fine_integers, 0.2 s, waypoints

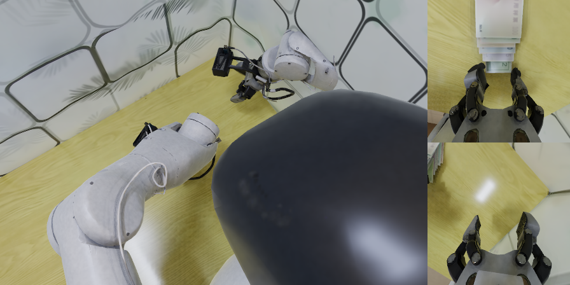R 509 -250 97, 38 34 -86, 67 -74 0, 83. L 428 -8 42, 22 11 -97, 46 -89 0, 51. Camera 114 87 1049, 29 -19 -94, -55 -84 0
50897,-24964,9657,-26750,-10283,-7293,8304,42790,-843,4167,-29794,-7204,-3667,5062

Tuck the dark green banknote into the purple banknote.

50877,-24970,9652,-26751,-10276,-7280,8360,43452,-375,4063,-29750,-7223,-3683,4618
